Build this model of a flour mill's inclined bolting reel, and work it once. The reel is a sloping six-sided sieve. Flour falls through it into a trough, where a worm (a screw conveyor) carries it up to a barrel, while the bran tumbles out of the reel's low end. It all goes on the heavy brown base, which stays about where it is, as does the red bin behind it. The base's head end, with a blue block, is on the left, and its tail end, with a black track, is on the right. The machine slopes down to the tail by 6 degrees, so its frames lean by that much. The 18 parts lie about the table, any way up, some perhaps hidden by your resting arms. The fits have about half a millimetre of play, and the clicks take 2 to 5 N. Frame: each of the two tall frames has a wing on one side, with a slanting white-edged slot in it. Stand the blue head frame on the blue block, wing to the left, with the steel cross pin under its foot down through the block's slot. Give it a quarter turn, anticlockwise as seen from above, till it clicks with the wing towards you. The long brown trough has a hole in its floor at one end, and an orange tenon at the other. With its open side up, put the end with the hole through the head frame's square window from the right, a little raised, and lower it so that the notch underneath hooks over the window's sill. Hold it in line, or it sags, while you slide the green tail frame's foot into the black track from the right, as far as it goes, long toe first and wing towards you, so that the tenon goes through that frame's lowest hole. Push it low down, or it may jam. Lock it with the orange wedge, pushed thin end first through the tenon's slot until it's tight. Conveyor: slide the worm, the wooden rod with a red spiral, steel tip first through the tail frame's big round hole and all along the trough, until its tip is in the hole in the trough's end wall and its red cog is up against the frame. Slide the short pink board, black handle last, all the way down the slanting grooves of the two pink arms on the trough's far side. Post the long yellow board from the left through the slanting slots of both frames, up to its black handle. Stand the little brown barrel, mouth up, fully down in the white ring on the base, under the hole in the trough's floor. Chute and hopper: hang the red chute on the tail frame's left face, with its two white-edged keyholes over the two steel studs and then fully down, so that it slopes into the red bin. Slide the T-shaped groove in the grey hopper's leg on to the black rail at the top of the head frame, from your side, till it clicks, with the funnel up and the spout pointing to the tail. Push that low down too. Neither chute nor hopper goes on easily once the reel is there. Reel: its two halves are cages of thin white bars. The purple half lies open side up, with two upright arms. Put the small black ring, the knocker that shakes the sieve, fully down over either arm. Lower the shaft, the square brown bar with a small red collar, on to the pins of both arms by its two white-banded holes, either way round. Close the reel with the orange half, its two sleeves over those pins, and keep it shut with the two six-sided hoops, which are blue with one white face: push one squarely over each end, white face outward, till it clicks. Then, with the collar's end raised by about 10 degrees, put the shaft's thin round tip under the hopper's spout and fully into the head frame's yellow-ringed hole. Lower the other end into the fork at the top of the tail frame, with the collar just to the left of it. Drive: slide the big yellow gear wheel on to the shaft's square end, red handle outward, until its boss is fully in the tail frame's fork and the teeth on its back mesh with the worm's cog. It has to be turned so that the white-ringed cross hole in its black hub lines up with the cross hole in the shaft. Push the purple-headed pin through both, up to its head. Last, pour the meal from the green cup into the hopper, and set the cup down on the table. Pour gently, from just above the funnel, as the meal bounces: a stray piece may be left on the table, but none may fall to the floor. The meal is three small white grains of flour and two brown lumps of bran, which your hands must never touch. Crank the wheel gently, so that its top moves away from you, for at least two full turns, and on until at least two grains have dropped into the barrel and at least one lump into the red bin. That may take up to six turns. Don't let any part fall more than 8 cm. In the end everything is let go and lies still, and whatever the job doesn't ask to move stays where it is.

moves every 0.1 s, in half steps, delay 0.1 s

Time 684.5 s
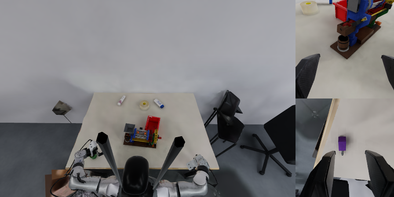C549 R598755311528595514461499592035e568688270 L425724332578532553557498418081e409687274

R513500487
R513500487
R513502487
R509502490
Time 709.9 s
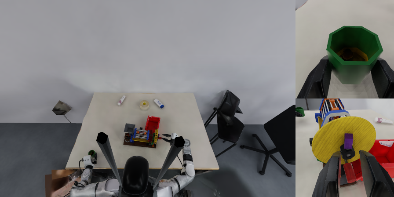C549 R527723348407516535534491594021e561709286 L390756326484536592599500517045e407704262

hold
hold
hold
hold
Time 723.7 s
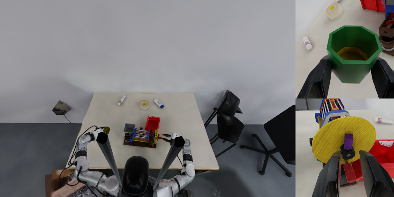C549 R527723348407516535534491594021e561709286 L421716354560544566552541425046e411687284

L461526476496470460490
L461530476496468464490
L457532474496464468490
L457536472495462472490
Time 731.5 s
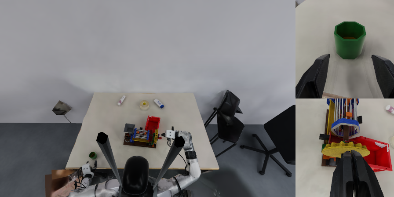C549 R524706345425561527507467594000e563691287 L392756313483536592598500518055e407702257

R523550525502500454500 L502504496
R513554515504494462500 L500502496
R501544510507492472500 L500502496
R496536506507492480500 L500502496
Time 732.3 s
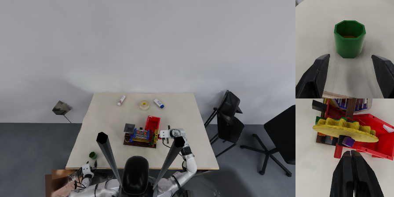C549 R524717348443578526492464593000e560691291 L392757312483537591598500518055e408702256

R485500511e494490506
R485498511e494488506 L500498506
R488500507
R494502504
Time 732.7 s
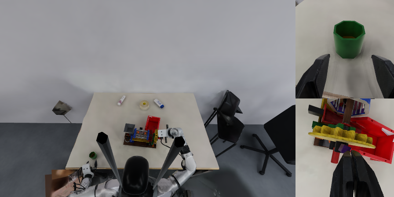C549 R522717350444579526492464593000e559690293 L393757312483537591598500518055e408702255

R496498502
R496496502
R496496502
R496496504
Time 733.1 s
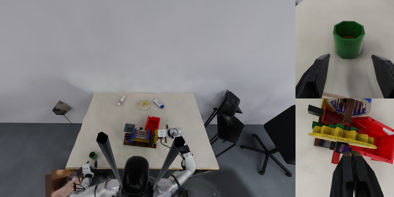C549 R522717350444579526493464593000e559690293 L393757312483537592598500518055e408702255

R498496502
hold
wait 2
R500506502
R500512502
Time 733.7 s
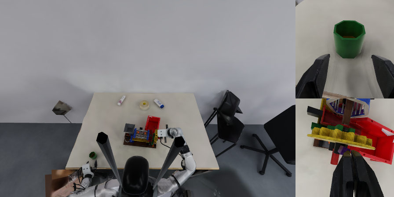C549 R522717350444578527493463593000e559690293 L393757312483537591598500518055e408702255

R498514500
R498518500
R498520500500502498500
R500518498
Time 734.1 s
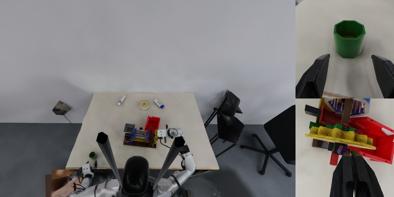C549 R521719350444578527494463593000e559691293 L393757312483537591598500518055e408702255

R502516498
R506514498
R504516498
R504518496
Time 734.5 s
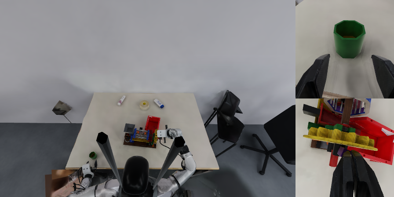C549 R521719351444577529494461592000e559691293 L393757312483537591598500518055e408702255

R506520494494500498500
R506520494494500496500
R504516496494500496500
R504516496494498498500
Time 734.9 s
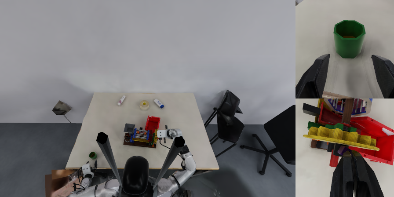C549 R521720351444577529494462592000e559691293 L393757312483537591598500518055e408702255

R502514494
R502514494
R504516494
R504514494
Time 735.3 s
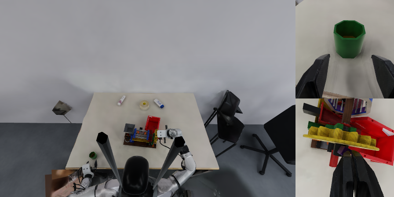C549 R521720351443577528494462592000e559691293 L393757312483537591598500518055e408702255

R502514494
R500500500500500500500
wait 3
R502502498496498500500
R502502496494498498500
R502504496494498498500
R502506496
R502508498
R502510498
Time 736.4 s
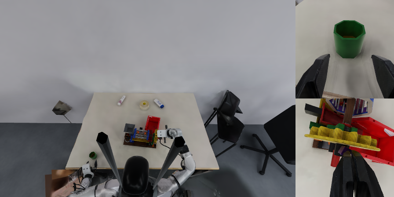C549 R521720350443578526493464593000e559691293 L393757312483537591598500518055e408702255

R502512498
R502516498
R502514496
R504514496
R504514496494500498500
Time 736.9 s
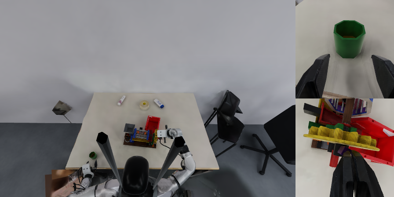C549 R521720351443577527493463592000e559691293 L393757312483537591598500518055e408702255

R502514496494500498500
R502514496494500498500
R502514494494500498500
R502514494494498498500
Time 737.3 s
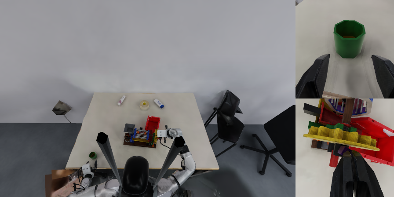C549 R521720351443578527493463593000e559691293 L393757312483537591598500518055e408702255

R502514494
R502508496
R502502496
R502500496
R502502498
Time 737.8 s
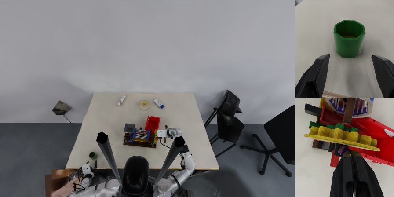C549 R521720350443578525492465593000e558691294 L393757312483537591598500518055e408702255

R502504498
R502506500
R502508498
R502512500
R502514498
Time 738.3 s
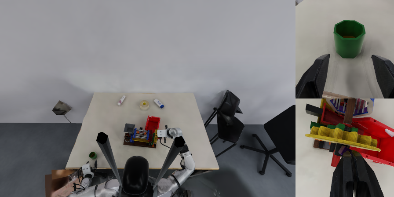C549 R521720351443578525493464593000e558691294 L393757312483537591598500518055e408702255

R504516498
R504518496496500498500
R504518496494502498500
R504518496494502498500
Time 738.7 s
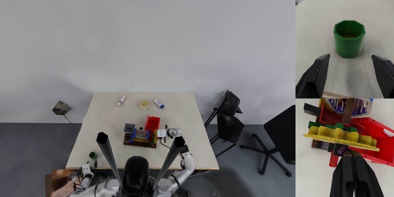C549 R521720351443578526493463593000e558692294 L393757312483537591598500518055e408702255

R504518496494500498500
R504516494494500498500
R504516494494500498500
R502518494494500498500
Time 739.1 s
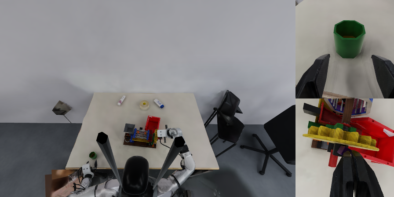C549 R521720351443578526493463593000e558692294 L393757312483537591598500518055e408702255

R504516494494500498500
R504516494494500498500
R504516494494500498500
R504518494494500498500
R504510494494500498500
R502506494494500498500
R502504494494500498500
R502502496
R502502496
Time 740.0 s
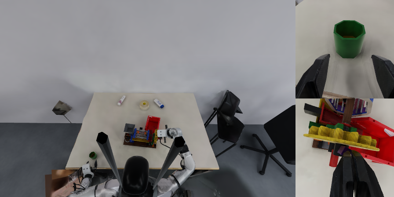C549 R521720351443578525493465593000e558691294 L393757312483537591598500518055e408702255

R502504496
R502508498
R502510498
R502512498
R502514496
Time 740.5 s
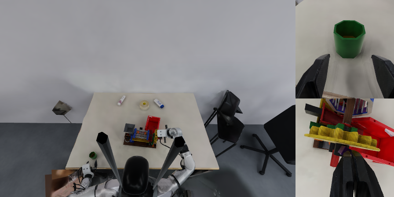C549 R521720351443578525493465593000e558691294 L393757312483537591598500518055e408702255

R502516496496500498500
R502518496494500498500
R502520494494500498500
R502520494494500498500
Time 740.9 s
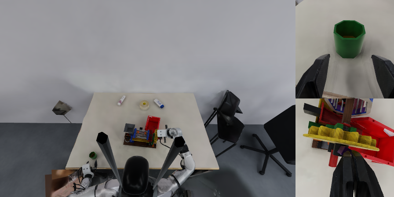C549 R521720351443578526493464593000e558692294 L393757312483537591598500518055e408702255

R502520494494500498500
R502518494492500496500
R502518494492500496500
R502520492492498496500
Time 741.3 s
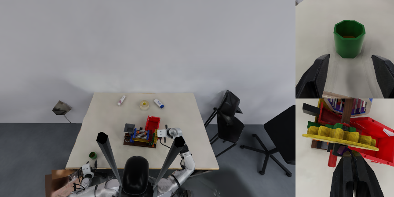C549 R521720351443578526493464593000e558692294 L393757312483537591598500518055e408702255

R502518492494498498500
R502518492494498498500
R502518492494500498500
R502514494
R502508496496500498500
R500504496
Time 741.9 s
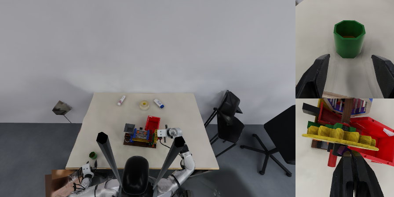C549 R521720351443578526493464593000e558691294 L393757312483537591598500518055e408702255

R500498498498498500500
R500494498500500500500
R498490500502498502500
R500490500
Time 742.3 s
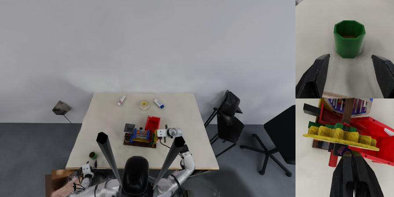C549 R521720351443578526493465593000e558691294 L393757312483537591598500518055e408702255

R500492502
R500492502
R500492502
R500492502
R500492502
R500492502
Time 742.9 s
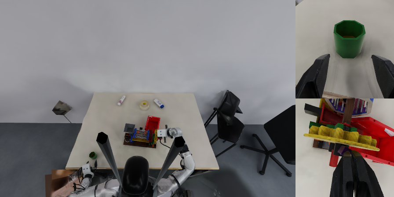C549 R521720351443578525493465593000e558691294 L393757312483537591598500518055e408702255

R500494502
R500494502
R500496502
hold
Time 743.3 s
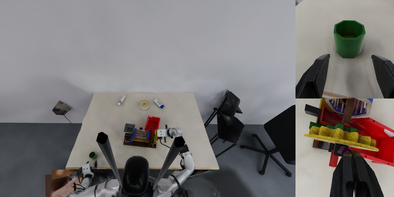C549 R521720351443578525492464593000e558691294 L393757312483537591598500518055e408701256

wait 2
R512482497 L499476514497510510527
R526464493500502498500 L498452530495520520527
R536466500506502506500 L513444551493532524515
R540478508511502513500 L525452561493534520500
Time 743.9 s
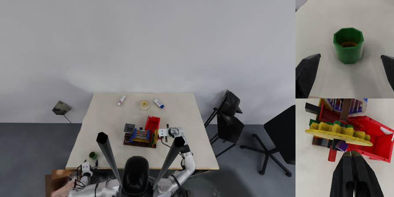C549 R525715351444578528494462592000e559691293 L393751316490540591599511506081e407696260

R543514516521502517536 L537472558491532512500
R545542520527502515536 L543488550488530507500
R535548518527500513527 L538498538490522503500
R524550505531498510508 L540504538488522501500
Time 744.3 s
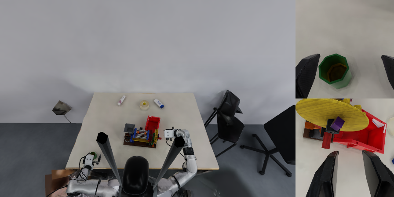C549 R533721354438569538499451587035e561695289 L399748324504546589598517486081e408690268

R518560493533498510500 L548508538484524499500
R515562485530498508500 L548510536484526499500
R503542480535500512500 L556514535480528495500
R505534476539504516500 L564518539475528489500
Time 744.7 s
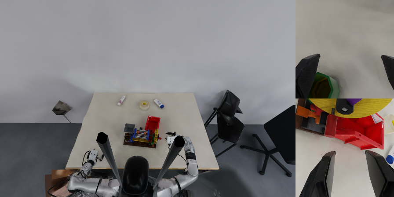C549 R537731352435557550503436577036e564700284 L407750330517554582595513471081e408689271

R499520478527502513500 L545514528482520493500
R487506489529498513500 L547506524482520493500
R486502491533498512500 L558496529482524491500
R489510489525498511500 L554490531486520491500
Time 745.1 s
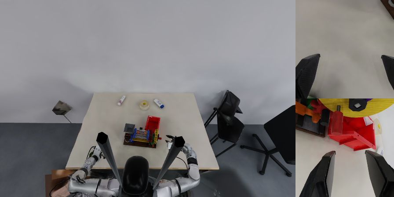C549 R536734349432541561509423563036e565704280 L417752335531562572591503458081e408691271

R481512489523494511500 L555486523485520489500
R475516489523492513500 L561474525487524489500
R473522485521490513500 L568464531491524488500
R485516487512492507500 L569470526488530493500
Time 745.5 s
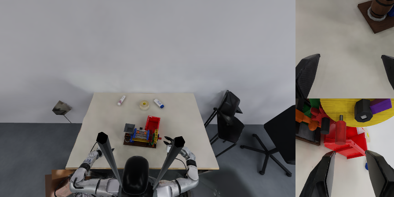C549 R532736348427527562513415551036e564708280 L427748340545563563585492447081e408695273

R498510492 L571474522488538495500
R502508494 L565492525484542501500
R500506496 L549508524481540511500
R498504496 L539518526481534519500
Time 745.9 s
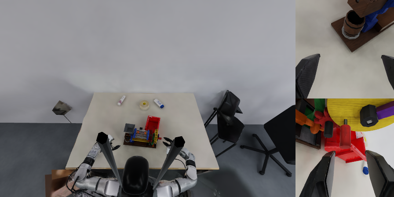C549 R532737348426525562512414549036e564710280 L441745345561565545568485428081e410701280

R498504496 L527518523483526521500
R498504496 L521514521485520519500
R500504498 L509504516493512512500
L509496518497508512500
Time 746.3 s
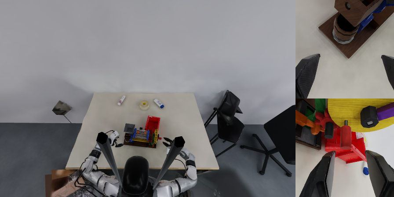C549 R531737347425525562512414549036e564710280 L446749348559575529559484421081e414705290

L513488519499508510500
R500504498 L519482523500510508500
L515486519500508508500
L513484519500506508500
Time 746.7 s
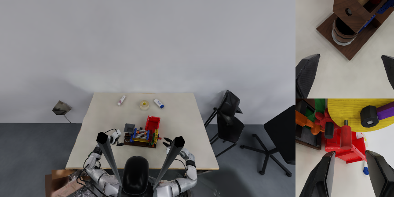C549 R531737347425525562513414550036e564710280 L447750350556579524557484419081e417705295

L515482521500508508500
L515482521500508508500
L511484517502506506500
L507482514504502504500
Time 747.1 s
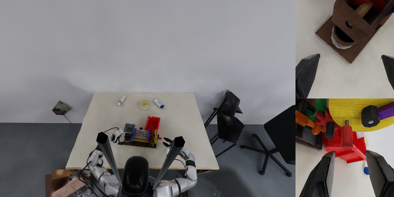C549 R531737347425525562513414550036e564710280 L449750351553583519555484418081e420705298

L507480514506502500500
L509478514508502500500
L509476516508502500500
L509476514510502499500
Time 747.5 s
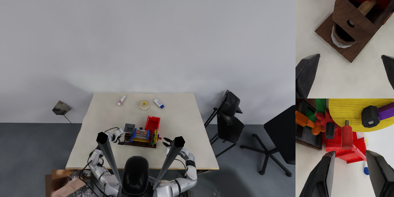C549 R531737347425525562513414550036e564710280 L449750351553583519555484418081e420705299

L505482512506502500500
L504488506
L502494504
hold
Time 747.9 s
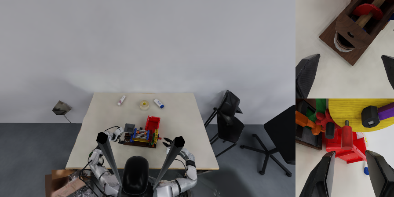C549 R531737347425525562513414550036e563710280 L450748353553583520554486417081e420704299

hold
R488504509
R479508515
R477508517
R479506515
